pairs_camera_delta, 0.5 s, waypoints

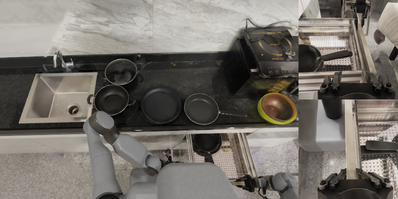R 546 534 1073, -41 42 81, -2 -89 45, 19. L 242 446 1038, 78 35 52, -5 86 -51, 51. Camera 1447, -1 -46 -89

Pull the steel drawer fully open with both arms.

R: position x=+0 y=+31 z=-16 rotation rx=-0.3 ry=+0.0 rz=+0.3 grip=-19 | L: position x=-15 y=-27 z=-8 rotation rx=+0.1 ry=-0.2 rz=+0.0 grip=+1
